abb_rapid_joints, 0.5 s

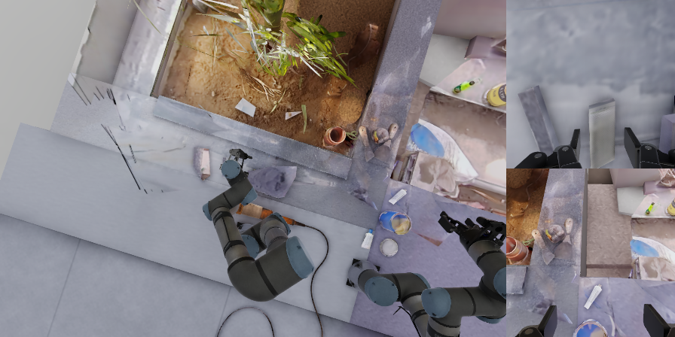R joints -71 -53 -111 -77 81 15, 379 -360 425, 50 1 -87, 2 -100 0, 87. L joints -40 -85 -145 -40 90 50, 307 459 21, 0 0 -100, -1 -100 0, 49. Camera 282 353 1422, 5 2 -100, 30 -95 0
T_ROB_R: MoveAbsJ [-71.2,-53.3,-111.2,-76.7,81.3,15.0], vmax, fine, tool0;
T_ROB_R: g_MoveTo 87.0;
T_ROB_L: MoveAbsJ [-40.3,-85.3,-144.8,-39.9,90.1,49.9], vmax, fine, tool0;
T_ROB_L: g_MoveTo 49.2;

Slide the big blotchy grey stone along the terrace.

T_ROB_R: g_MoveTo 87.6;
T_ROB_L: MoveAbsJ [-40.3,-80.7,-142.6,-46.7,90.1,49.9], vmax, fine, tool0;
T_ROB_L: g_MoveTo 78.4;
